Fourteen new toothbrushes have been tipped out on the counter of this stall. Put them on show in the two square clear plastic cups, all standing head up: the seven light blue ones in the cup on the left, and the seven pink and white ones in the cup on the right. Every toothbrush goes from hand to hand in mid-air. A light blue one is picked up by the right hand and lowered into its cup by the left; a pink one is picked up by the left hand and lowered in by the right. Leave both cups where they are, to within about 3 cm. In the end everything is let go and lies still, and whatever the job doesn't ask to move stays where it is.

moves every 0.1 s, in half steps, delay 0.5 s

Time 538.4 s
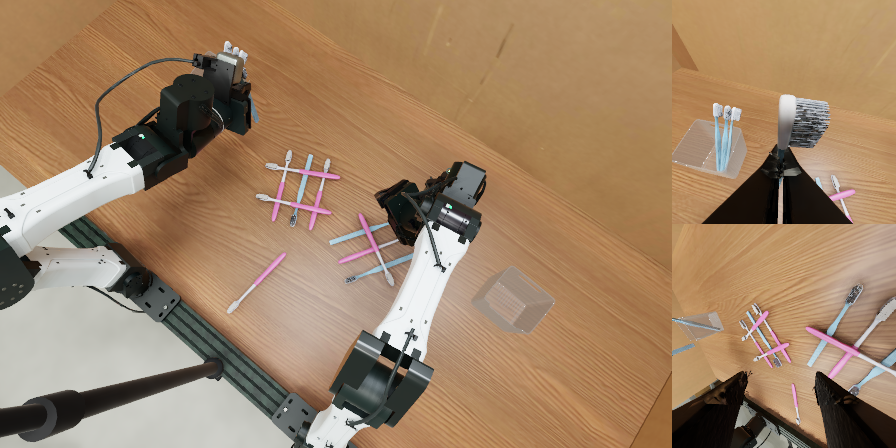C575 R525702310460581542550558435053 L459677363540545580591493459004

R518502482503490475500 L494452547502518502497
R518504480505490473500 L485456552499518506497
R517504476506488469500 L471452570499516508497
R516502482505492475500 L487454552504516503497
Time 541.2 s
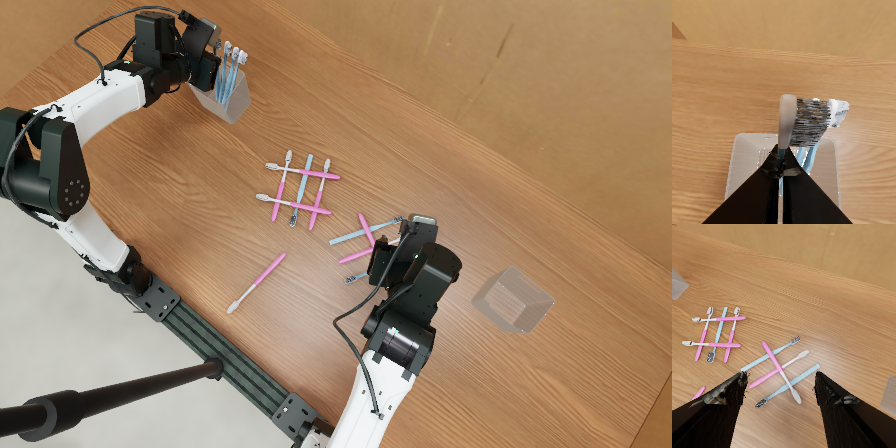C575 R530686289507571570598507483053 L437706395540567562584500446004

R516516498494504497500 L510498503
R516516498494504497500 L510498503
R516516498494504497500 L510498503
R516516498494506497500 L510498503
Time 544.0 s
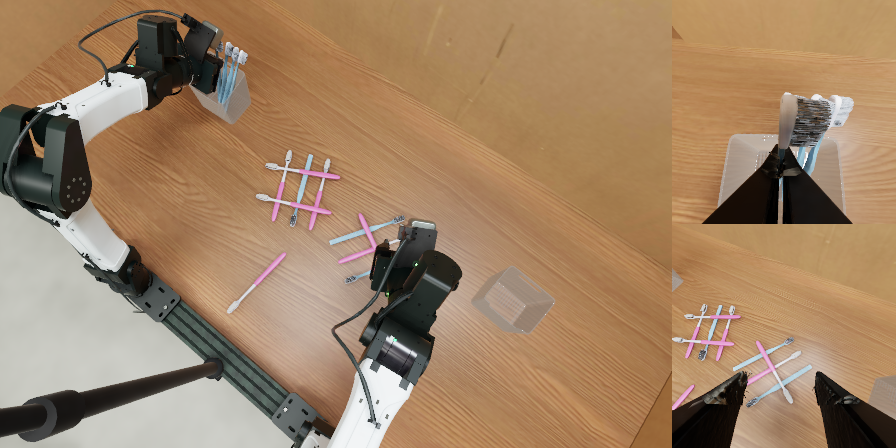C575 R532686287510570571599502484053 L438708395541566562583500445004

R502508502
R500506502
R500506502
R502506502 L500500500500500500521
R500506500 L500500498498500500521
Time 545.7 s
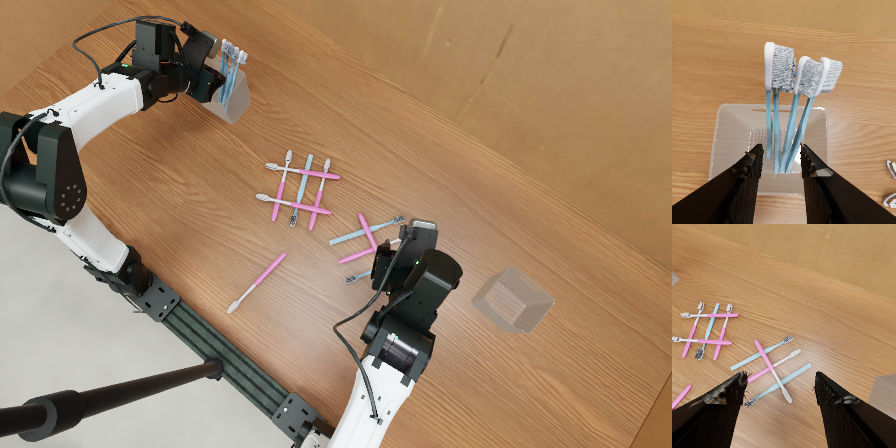C575 R532687287510570570599502484053 L436705386540574554582497444035

L520490419492500513500
L512480448499496508500
L512482450499494506500
L512490438495494509500
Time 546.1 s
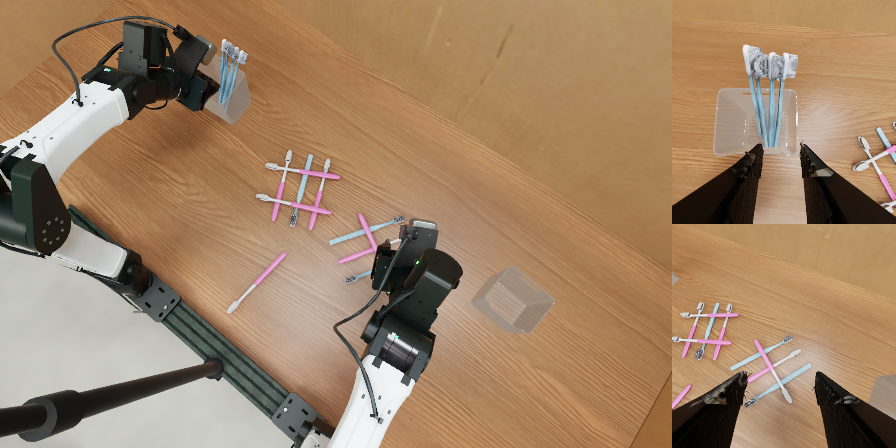C575 R532687287510571570599502484053 L436700377539577551581498442035

L518496421493496511500
L511488446499494506500
L510488448497492506500
L510494440495490509500
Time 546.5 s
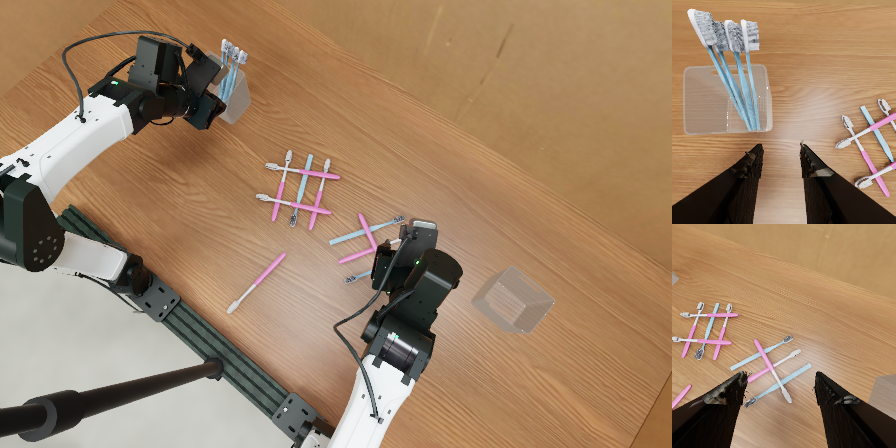C575 R532688288510571570599502484053 L440701365535582545579500439035

L519498425493492511500
L508492451497492506500
L506490453499490506500
L509494442497490508500
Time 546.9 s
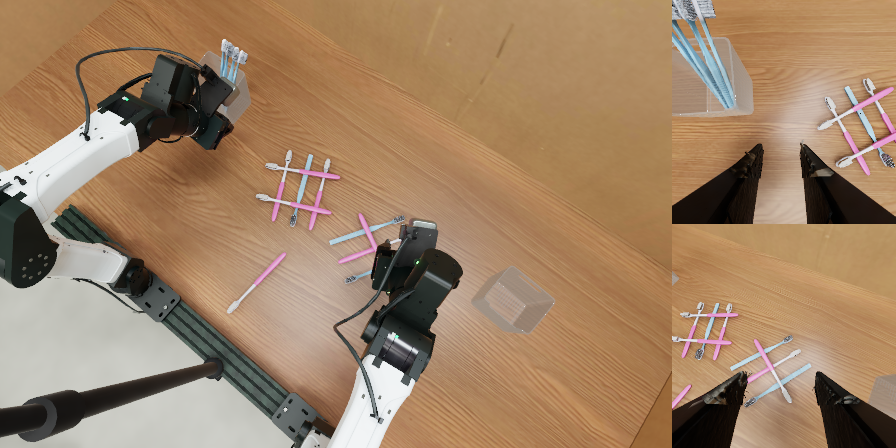C575 R532688288510571570599502484053 L444703354532586539577500437035

L518498423493494509500
L510492450497490506500
L508492453497490506500
L511494444497490506500
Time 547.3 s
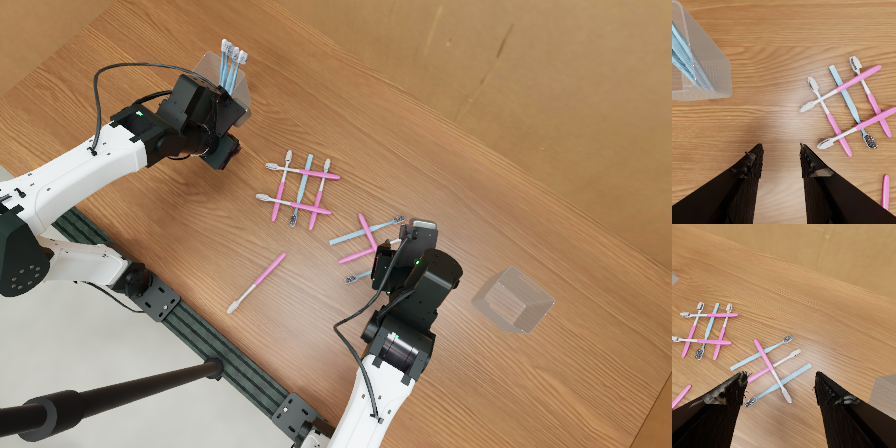C575 R532688288510571570599502484053 L448706343528590533576500436035

L519498431495492507500
L510494454499490504500
L508496455497488506500
L511500444495490509500
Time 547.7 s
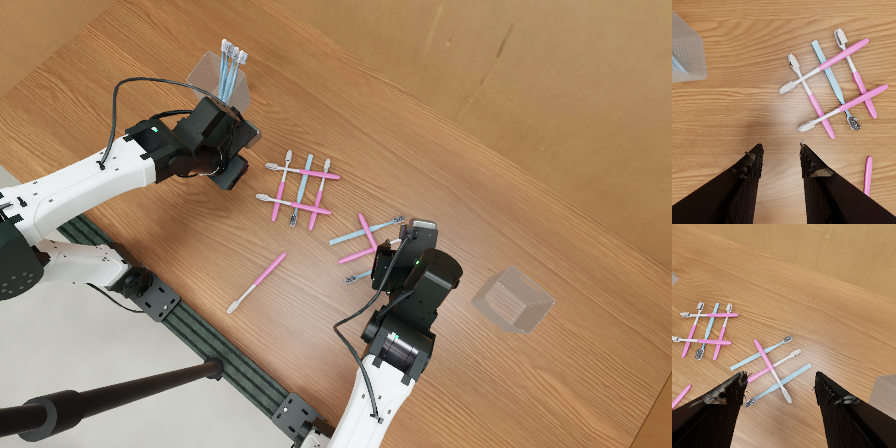C575 R532688288510571570599502484053 L452708333524593527575500434035

L521504431493492509500
L516500456497490506500
L519498457497488506500
L522496451495490507500
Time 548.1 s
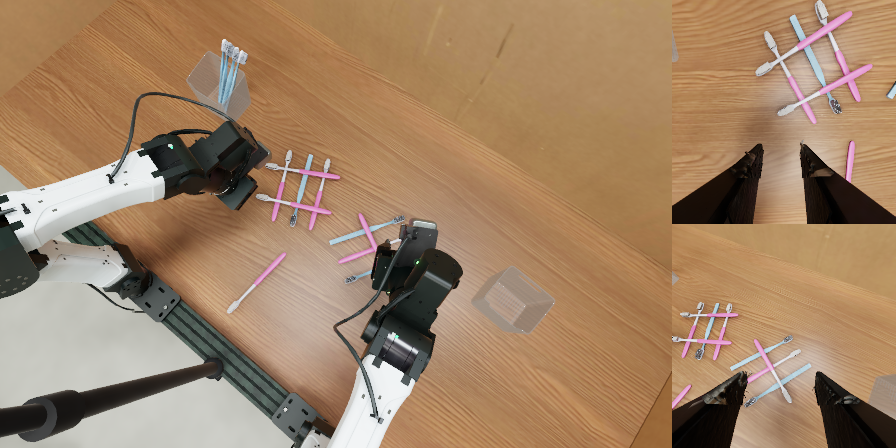C575 R532688288510571570599502484053 L455709322520596522574500433035

L532496437493492507500
L529488460498492502500
L533492457496490501500
L534498447494492503500
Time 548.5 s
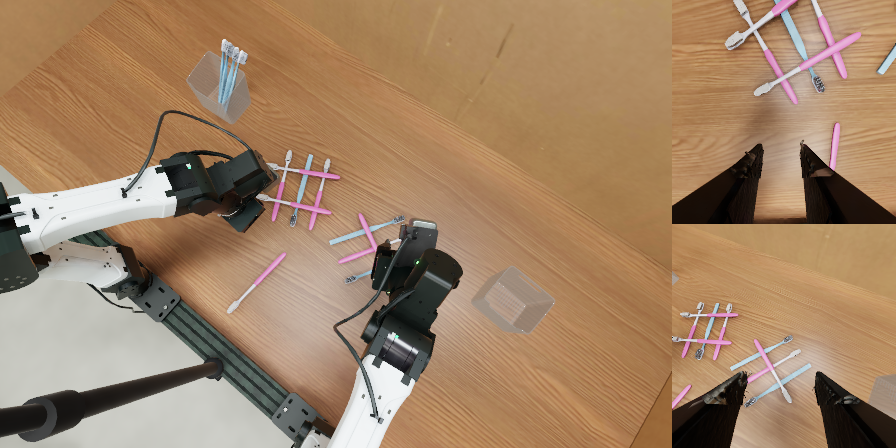C575 R532688288510571570599502484053 L458712311514598515573500432035

L538506433491494505500
L530500452494492503500
L527510462494490501500
L526518466492492501500
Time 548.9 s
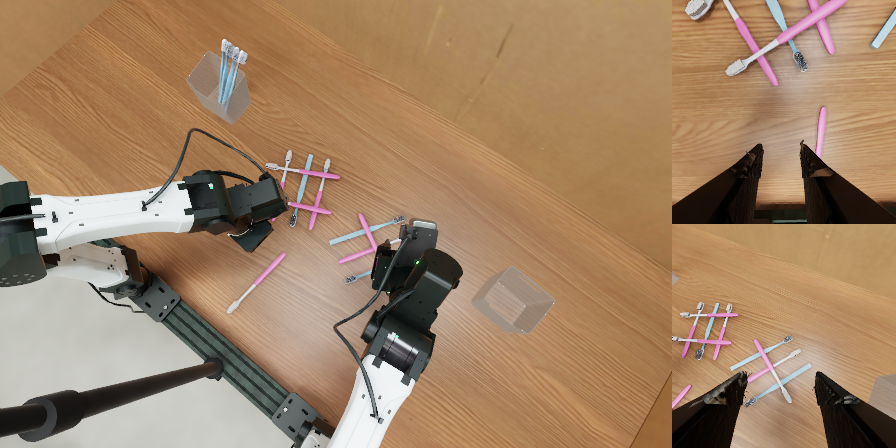C575 R532688288510571570599502484053 L461715300507599511573502431035

L526526464492494503500
L526524466492496501500
L522508479496494499500
L517508490498494498500
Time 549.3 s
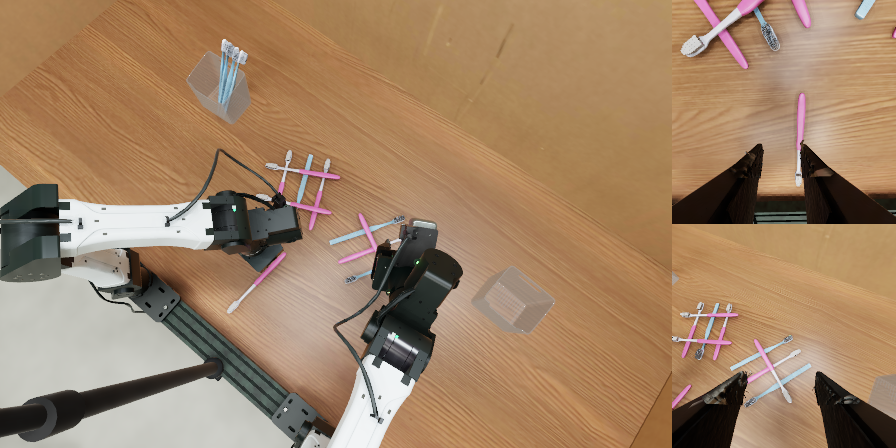C575 R532688288510571570599502484053 L464719291502600505572502431035

L514508496499494496500
L512512498
L504514499
L498518498501496504500
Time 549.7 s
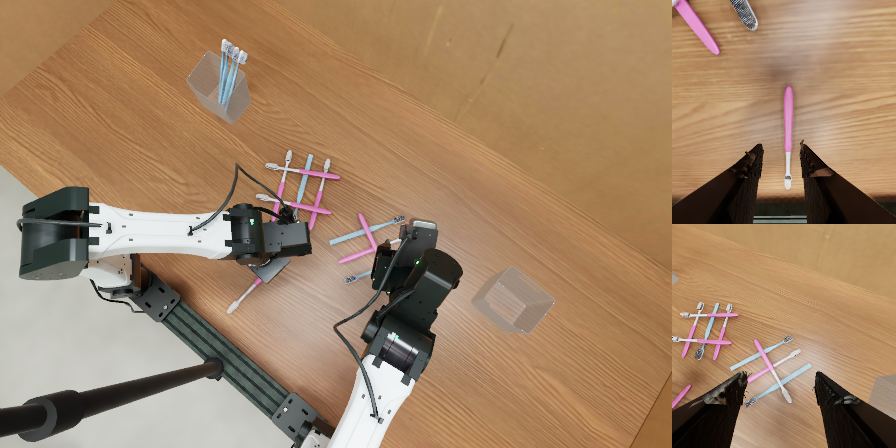C575 R532688288510571570599502484053 L466725285498600500572502431035

L496516499
L498514498
L498512498
L496510499
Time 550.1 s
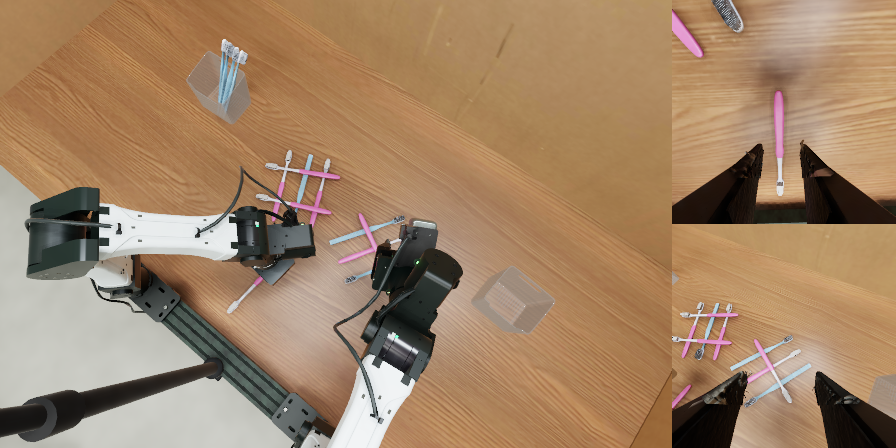C575 R532688288510571570599502484053 L468727285501600500573499431035

L496506499
hold
hold
hold
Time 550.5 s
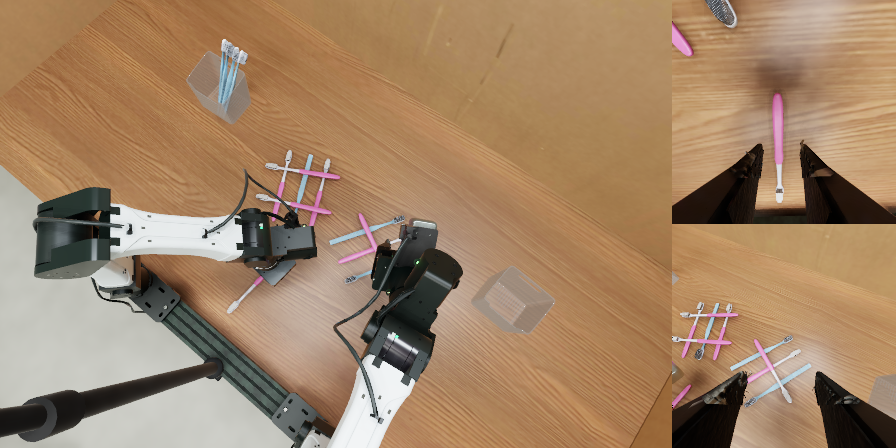C575 R532688288510571570599502484053 L468730285499600499573500431035

hold
hold
hold
hold
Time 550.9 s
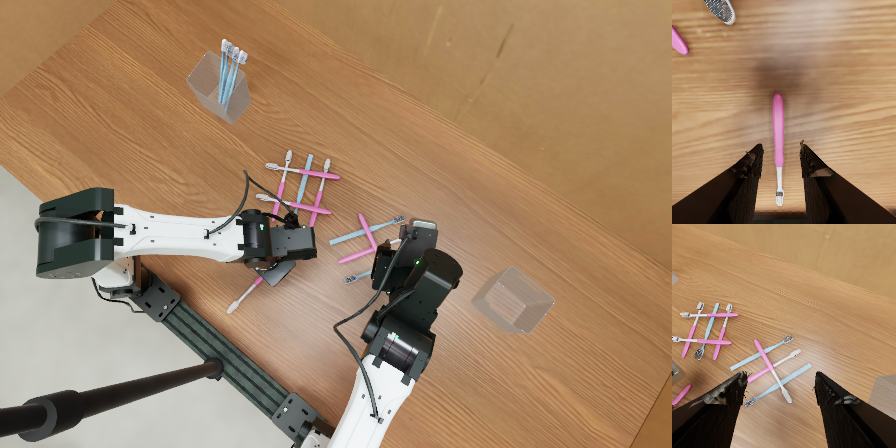C575 R532688288510571570599502484053 L468731285499600499573500431035

L494506501
L490512499500502500500
L490522501
L492524501
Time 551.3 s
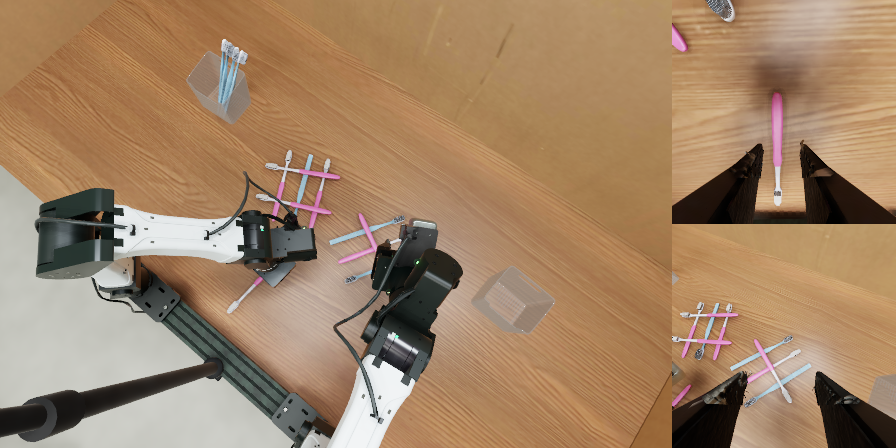C575 R532688288510571570599502484053 L468731285499600499574500432035

L492522501
L494516501
L498514502
L502514502
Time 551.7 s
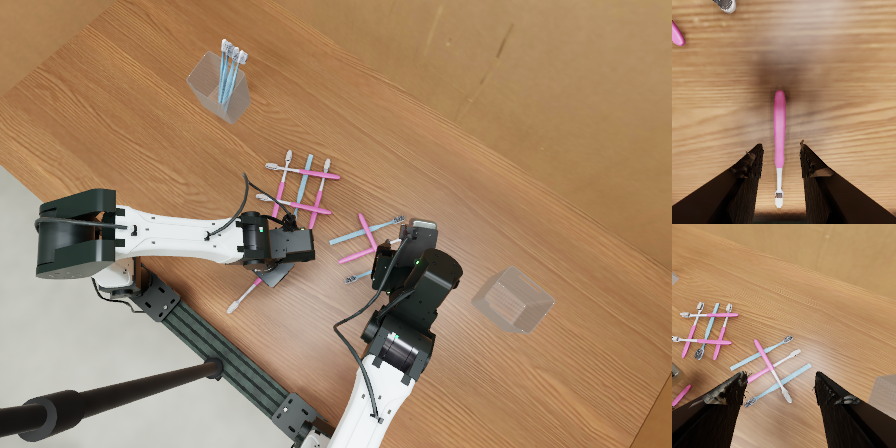C575 R532688288510571570599502484053 L467733284498600499574501433035

L500518502
L498514502
L498512502
L500510502
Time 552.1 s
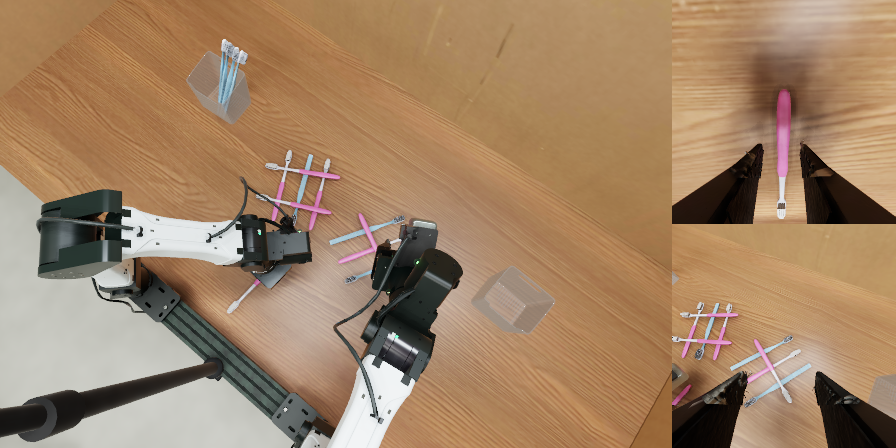C575 R532688288510571570599502484053 L465736284499600499574501433035

L502508502
L500508502
L500508502
L500508502
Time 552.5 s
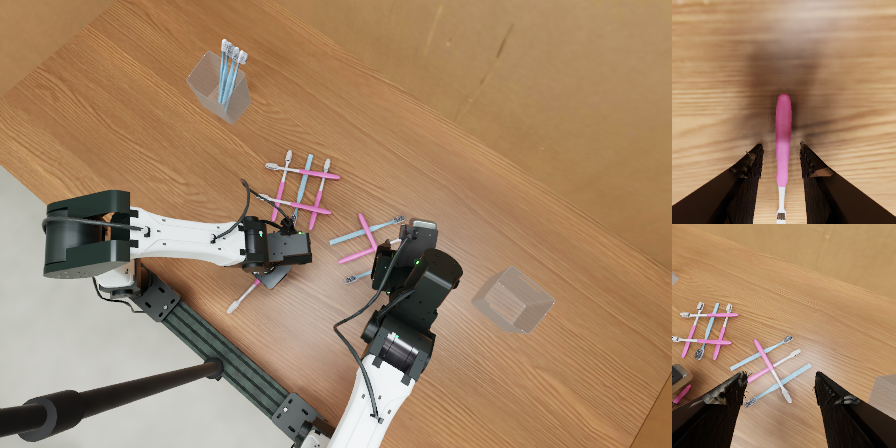C575 R532688288510571570599502484053 L465739284499600499574501433035

L500508502
L500508502
L500508502
L500508502
L500504502500502500465
L500502502500502500465
L496500502500502502489
L496500502500502502490
L496500502500502502490
L498500502500502502490
